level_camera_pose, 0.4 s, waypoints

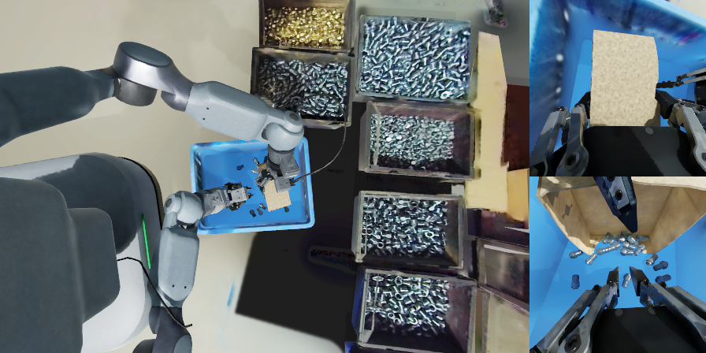R -48 1016 28, 58 79 17, 28 -1 -96, 21. L 29 972 38, -8 88 -46, -95 -21 -24, 79. Camera 1058, 0 100 8, 100 0 0
R488754257558579517528499404021 L507743260492588454405479476079

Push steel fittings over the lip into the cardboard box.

R480749256555582516527500404013 L507743260492588454405479476076
